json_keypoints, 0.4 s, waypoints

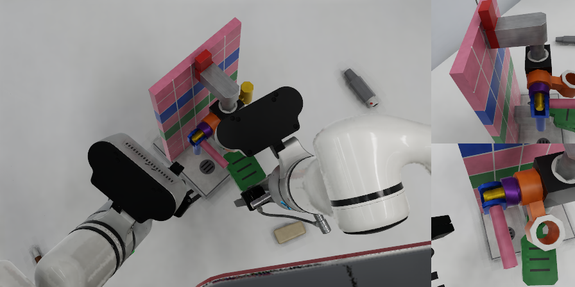R 290 -45 132, 29 10 -95, 37 -93 1, 27. L 317 76 172, 57 -39 -73, -70 -69 -18, 0. Camera 100 55 831, 35 -6 -93, -16 -99 0
{"right": {"points": [254.9, -56.7, 246.2, 281.1, -23.0, 131.6, 298.3, -66.4, 132.3]}, "left": {"points": [249.4, 122.5, 259.6, 310.3, 68.7, 170.7, 324.3, 82.5, 174.3]}}

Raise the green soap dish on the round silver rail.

{"right": {"points": [252.1, -55.6, 243.5, 278.8, -22.1, 128.9, 295.8, -66.9, 129.8]}, "left": {"points": [249.2, 122.3, 259.6, 310.1, 68.6, 170.7, 324.1, 82.4, 174.2]}}
